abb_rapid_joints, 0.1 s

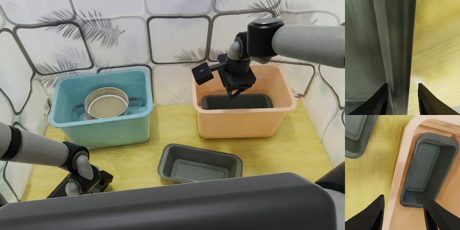R joints -85 56 -82 -102 9 27 -61, 462 -203 276, 14 2 -99, 98 14 14, 40. L joints -75 34 -119 -87 101 45 12, 245 238 41, -23 16 -96, -60 -80 2, 30. Camera -48 -10 790, 65 -4 -76, -10 -99 -3
T_ROB_R: MoveAbsJ [-84.8,56.1,-81.9,-101.9,8.6,27.1,-61.4], vmax, fine, tool0;
T_ROB_R: g_MoveTo 40.2;
T_ROB_L: MoveAbsJ [-75.2,33.7,-118.8,-86.7,101.4,45.1,12.0], vmax, fine, tool0;
T_ROB_L: g_MoveTo 30.2;

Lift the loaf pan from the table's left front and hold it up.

T_ROB_R: g_MoveTo 40.0;
T_ROB_L: MoveAbsJ [-75.2,33.4,-118.4,-86.4,101.3,44.9,12.2], vmax, fine, tool0;
T_ROB_L: g_MoveTo 0.0;
